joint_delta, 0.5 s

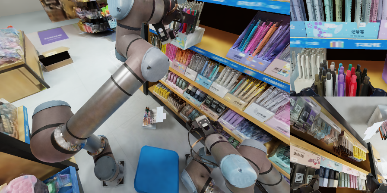R joints 127 -164 136 -113 -128 24, 150 -230 423, 86 -12 -50, 11 99 -5, 88. L joints 26 -95 64 -132 -83 178, 403 -141 825, 53 -80 -29, -83 -55 0, 79. Camera -129 68 966, 65 -4 -76, -9 -100 -3

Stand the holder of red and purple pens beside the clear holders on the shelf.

R500500500500500500501 L508550457492493503460
